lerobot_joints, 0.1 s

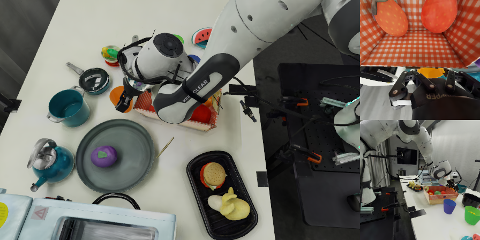R joints 3 50 -7 -99 13 181 -3, 776 -71 60, 52 -9 -85, 17 98 0, 76. Camera 551 354 739, 3 -46 -89, -100 -6 0
{"j1.pos": 2.6, "j2.pos": 50.1, "j3.pos": -6.5, "j4.pos": -98.7, "j5.pos": 12.5, "j6.pos": 181.0, "j7.pos": -2.6, "grip.pos": 86}

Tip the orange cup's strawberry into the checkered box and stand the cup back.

{"j1.pos": 2.8, "j2.pos": 50.3, "j3.pos": -6.8, "j4.pos": -98.3, "j5.pos": 12.7, "j6.pos": 180.5, "j7.pos": -2.4, "grip.pos": 41}
